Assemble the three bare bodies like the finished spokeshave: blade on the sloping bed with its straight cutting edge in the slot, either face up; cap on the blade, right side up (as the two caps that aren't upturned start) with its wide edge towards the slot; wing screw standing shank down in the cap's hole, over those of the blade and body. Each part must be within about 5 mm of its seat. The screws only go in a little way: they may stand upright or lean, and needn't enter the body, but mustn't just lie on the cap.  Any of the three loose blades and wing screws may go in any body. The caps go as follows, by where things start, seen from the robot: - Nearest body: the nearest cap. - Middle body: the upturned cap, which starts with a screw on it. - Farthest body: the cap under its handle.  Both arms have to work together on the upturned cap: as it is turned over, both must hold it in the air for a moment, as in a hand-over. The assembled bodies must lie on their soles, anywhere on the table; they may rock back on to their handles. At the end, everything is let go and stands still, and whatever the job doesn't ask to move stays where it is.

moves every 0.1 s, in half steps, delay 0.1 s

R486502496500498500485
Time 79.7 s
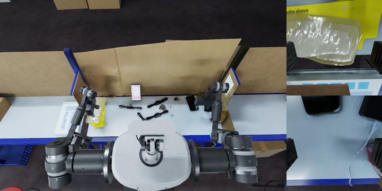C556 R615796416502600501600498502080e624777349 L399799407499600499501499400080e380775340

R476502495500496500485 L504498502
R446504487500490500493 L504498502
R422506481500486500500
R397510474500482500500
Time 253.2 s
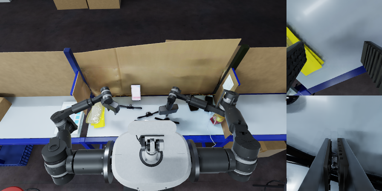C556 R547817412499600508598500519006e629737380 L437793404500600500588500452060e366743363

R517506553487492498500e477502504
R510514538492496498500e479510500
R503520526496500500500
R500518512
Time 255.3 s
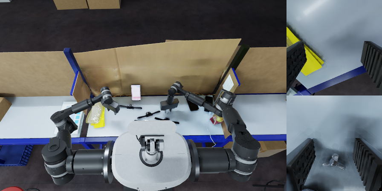C556 R550823423500600500597500524043e624738381 L437793404500600500588500452060e366743363

R500490500
R498482501
R496476498500470500500
R494472494500444500500
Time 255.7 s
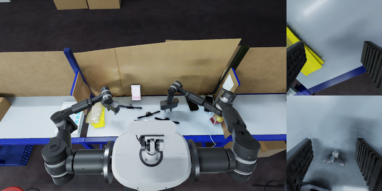C556 R550821423501600500596500528046e624737382 L437793404500600500588500452060e366743363

R495474491501420502500
R493478488501402502500
R497484490502418499500e503496501
R496488493502438499500e500502500
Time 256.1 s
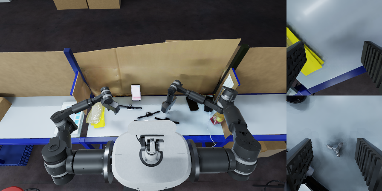C556 R548816421500600500562500579046e625733383 L437793404500600500588500452060e366743363

R494494494500470500500
hold
hold
hold
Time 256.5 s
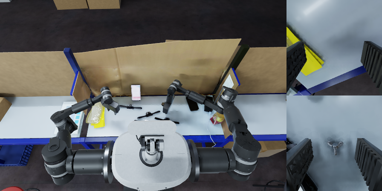C556 R548815420500600501545499589046e625733383 L437793404500600500588500452060e366743363

R502512499503498498495
R500522500509496495495
R500532500510494494495
R499538498511492496495
R500530496507496496495
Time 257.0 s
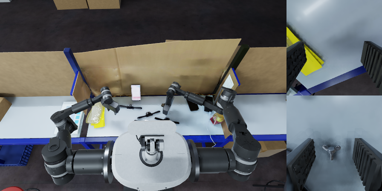C556 R548819421503600507542492590040e625734383 L437793404500600500588500452060e366743363

R501518495502500499495
R499508498
hold
hold
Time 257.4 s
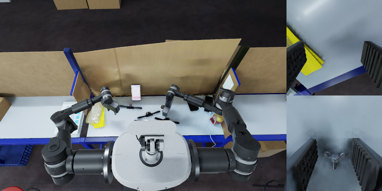C556 R548822420504599509541490591036e624735382 L437793404500600500588500452060e366743363

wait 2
R500502500
hold
R499502498
R500504500
hold
R500504500
hold
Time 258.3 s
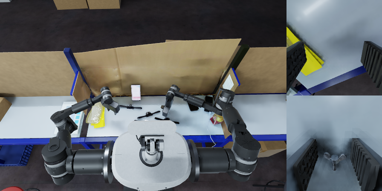C556 R548823420504599509541490590036e624736382 L437793404500600500588500452060e366743363

R500502500
R500502500
R500504500
R500500500
hold
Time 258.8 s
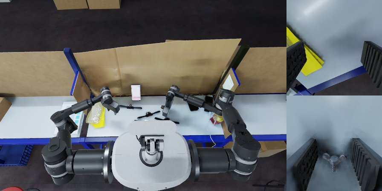C556 R548824420504599509541490591036e624736382 L437793404500600500588500452060e366743363

hold
R500498500
R502496499
hold
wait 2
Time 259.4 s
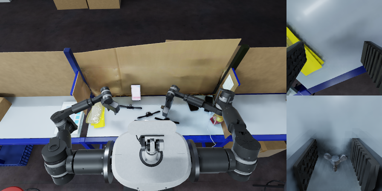C556 R548824420504599509541490591035e624736382 L437793404500600500588500452060e366743363

hold
R498500501500500500495
R500500500500500500495
R500500500500500500495
R500500500500500500495
R500500500500500500495
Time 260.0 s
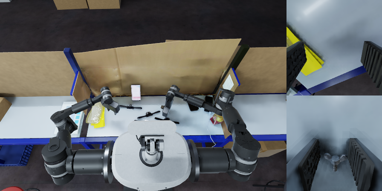C556 R548824420504599509541490591029e624736382 L437793404500600500588500452060e366743363

R500500500500500500495
R500500500500500500495
R500500500500500500495
R500500500500500500495
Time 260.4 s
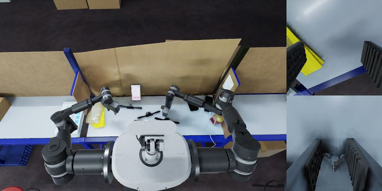C556 R548824420504599509541490591025e624736382 L437793404500600500588500452060e366743363

R500500500500500500495
R500500500500500500495
R500500500500500500509
hold
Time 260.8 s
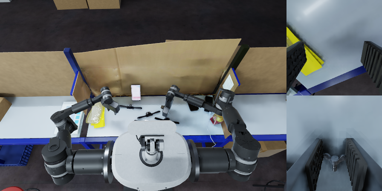C556 R548824420504599509541490591024e624736382 L437793404500600500588500452060e366743363

hold
hold
R500494500
R500490500
R498478501502500503500
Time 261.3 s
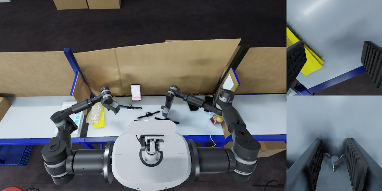C556 R548823419504599509541490591024e625736382 L437793404500600500588500452060e366743363

R499466498504502507500
R500462493514504515500
R501462486520506523500
R505472476526508533500
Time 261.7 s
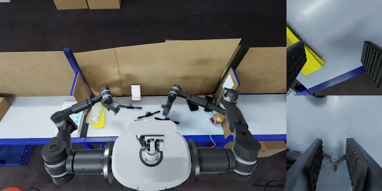C556 R546816418495599516544488589024e632734380 L437793404500600500588500452060e366743363

R505482469532510539500
R510488462532510539500
R509490460530508540500e596542423
R507490461530508540500e586550413
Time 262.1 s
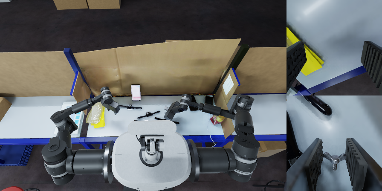C556 R545810414469586540555482581024e652739370 L437793404500600500588500452060e366743363

R509492460530510540500
R505492458530510540500
R506494455530510540500
R505502458526510536500
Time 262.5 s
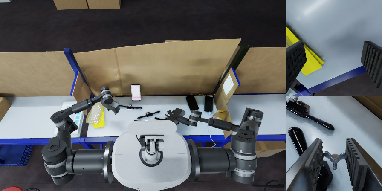C556 R546806407450560562568482571024e666749353 L437793404500600500588500452060e366743363

R500500465526504529500
R497510474519502521500
R495520480511502515500e500546452
R498520492504502507500
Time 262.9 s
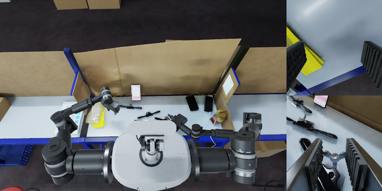C556 R545806402443536574575486565024e669752347 L437793404500600500588500452060e366743363

R498520497
R500510500
hold
hold
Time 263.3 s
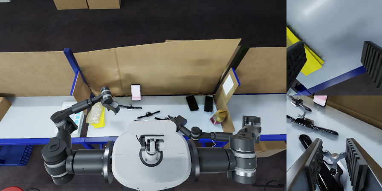C556 R546808402443536574575486565024e669755343 L437793404500600500588500452060e366743363

hold
R498504501
R499508503
R499518503
R498524504497500499500
R498520504e491498512
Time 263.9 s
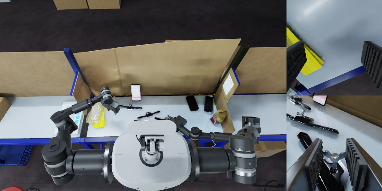C556 R546811403443536574575486565024e668755343 L437793404500600500588500452060e366743363

R498512504e492496514
R499504503
hold
hold
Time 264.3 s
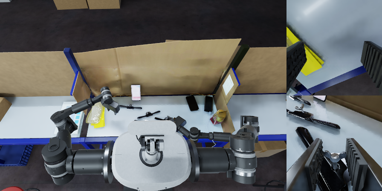C556 R545814403443537573575487565024e667755345 L437793404500600500588500452060e366743363

hold
R498502501
R498504501
R499504503
R499504503
hold
